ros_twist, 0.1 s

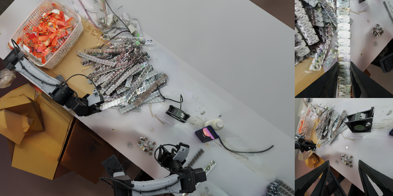R 292 -298 210, 17 68 -71, 56 -66 -50, 68. L 119 72 90, 44 -40 -80, -26 -91 32, 30. Camera 251 -194 1323, 9 13 -99, 83 -56 0

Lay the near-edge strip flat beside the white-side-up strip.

right_twist: {linear: {x: -0.009, y: 0.097, z: 0.008}, angular: {x: 0.48, y: 0.22, z: -0.25}}
right_gripper: {position: 0.069}
left_twist: {linear: {x: 0.116, y: -0.035, z: 0.070}, angular: {x: -0.54, y: 0.13, z: 0.13}}
left_gripper: {position: 0.000}
